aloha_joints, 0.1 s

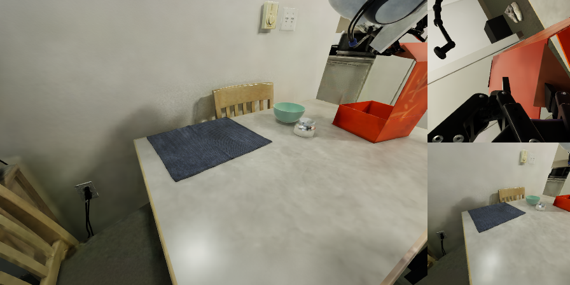R joints 31 19 -36 -109 -49 94 55, 506 -230 343, -36 -83 -43, 50 22 -84, 38. Camera 263 633 363, 75 -41 -52, -49 -87 -1
[0.546, 0.327, -0.620, -1.901, -0.856, 1.639, 0.962, 0.43]

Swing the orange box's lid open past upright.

[0.591, 0.120, -0.646, -2.107, -0.747, 1.474, 1.320, 0.51]
